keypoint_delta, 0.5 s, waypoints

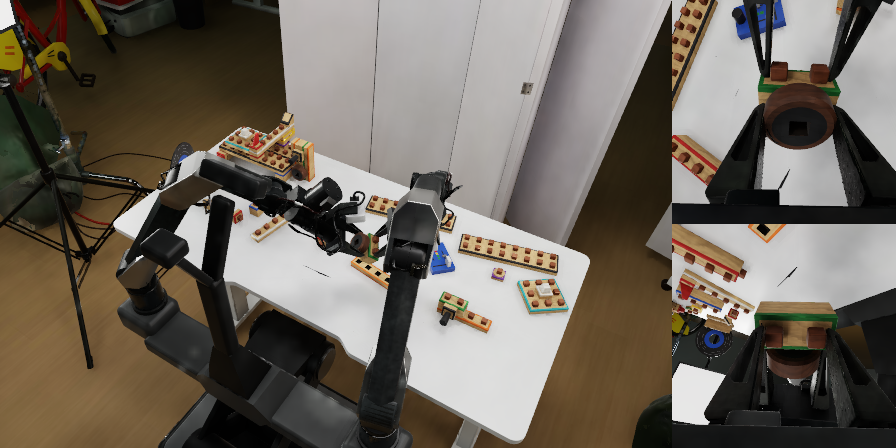R 99 881 849, -54 81 23, -5 24 -97, 45. L 49 879 850, 74 66 13, 0 19 -98, 51. Camera 1042, 0 69 72, 100 0 0

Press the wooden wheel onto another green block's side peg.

R497498500494509455499487542 L505510501499494543498510462
